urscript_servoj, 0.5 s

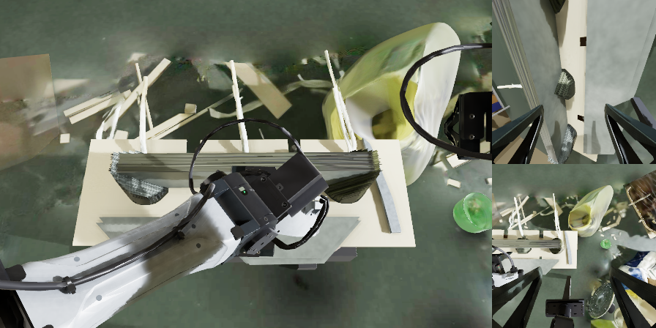R joints -12 78 99 -83 -5 -12, 282 -293 310, 48 -1 -88, 2 -100 2, 98. L joints -53 99 68 -43 -18 41, 259 -16 84, 41 -4 -91, -91 3 -41, 88. Camera 53 2 712, 41 -1 -91, -1 -100 1
servoj([-0.2075, 1.3574, 1.7314, -1.4511, -0.0893, -0.2072]) # right
rq_move(0) # right
servoj([-0.9317, 1.7240, 1.1942, -0.7545, -0.3090, 0.7215]) # left
rq_move(28) # left

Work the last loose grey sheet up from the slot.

servoj([-0.8512, 1.7804, 1.2501, -0.6620, -0.4143, 0.8121]) # left
rq_move(27) # left
